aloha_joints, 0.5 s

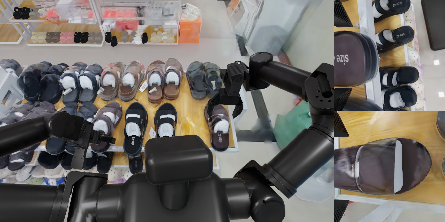R joints 45 -134 -34 -92 157 61 -72, 355 -253 81, -31 3 -95, -8 -100 0, 103. L joints -4 122 -14 -139 -40 -34 -32, 300 315 6, 26 -4 -97, 18 98 0, 101. Camera -40 19 845, 51 -2 -86, -4 -100 0
[-0.073, 2.127, -0.240, -2.418, -0.701, -0.597, -0.558, 0.98, 0.779, -2.346, -0.598, -1.600, 2.747, 1.062, -1.254, 1.00]

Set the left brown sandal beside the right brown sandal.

[-0.088, 2.139, -0.239, -2.405, -0.696, -0.620, -0.541, 0.53, 0.676, -2.412, -0.499, -1.574, 2.628, 1.063, -1.258, 1.00]
